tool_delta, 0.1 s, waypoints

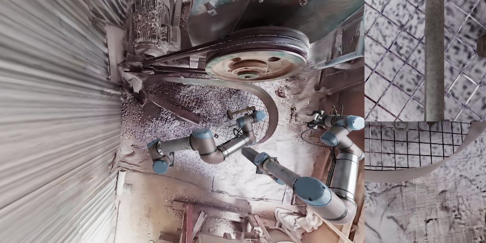R 888 1089 -75, 0 100 0, 32 0 95, 54. L 526 1314 -118, 7 97 -23, -29 24 93, 18. Camera 1723, -5 99 -9, 100 5 0

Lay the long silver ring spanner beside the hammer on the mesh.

R500500500501500500501 L500501558500500500482
